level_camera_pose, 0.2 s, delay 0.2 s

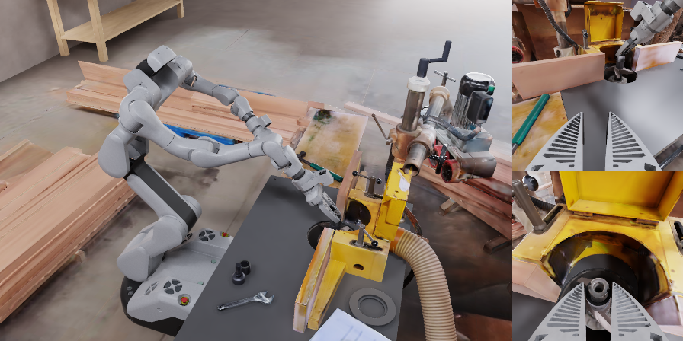R 320 1166 1387, 64 76 -9, -14 0 -99, 44. L 120 1147 1784, 60 50 -62, -72 0 -69, 41. Camera 1288, 0 56 83, 100 0 0
R580792597564576491486500401044 L530787696560550438428500431041

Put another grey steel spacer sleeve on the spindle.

R580792597564576490486499401062 L530787696560550438428500431042
